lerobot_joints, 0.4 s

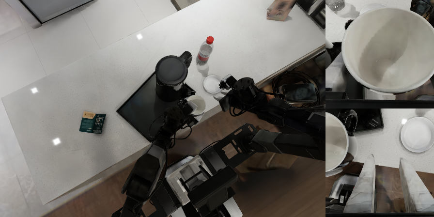R joints 16 75 -36 12 -3 7, 257 -273 197, 60 12 -79, 14 -99 -5, 31. L joints -57 133 -72 -35 -19 12, 275 -168 144, 19 -88 -43, -98 -21 0, 89. Camera 174 56 955, 20 -12 -97, -51 -86 0
{"right_j1.pos": 16.1, "right_j2.pos": 75.2, "right_j3.pos": -36.1, "right_j4.pos": 11.8, "right_j5.pos": -3.1, "right_j6.pos": 7.3, "right_grip.pos": 31, "left_j1.pos": -57.4, "left_j2.pos": 132.7, "left_j3.pos": -71.7, "left_j4.pos": -34.9, "left_j5.pos": -18.6, "left_j6.pos": 11.7, "left_grip.pos": 88}

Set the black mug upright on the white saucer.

{"right_j1.pos": 21.9, "right_j2.pos": 74.7, "right_j3.pos": -40.3, "right_j4.pos": 16.1, "right_j5.pos": -6.3, "right_j6.pos": 9.4, "right_grip.pos": 32, "left_j1.pos": -58.7, "left_j2.pos": 135.0, "left_j3.pos": -77.2, "left_j4.pos": -31.8, "left_j5.pos": -17.5, "left_j6.pos": 11.1, "left_grip.pos": 48}
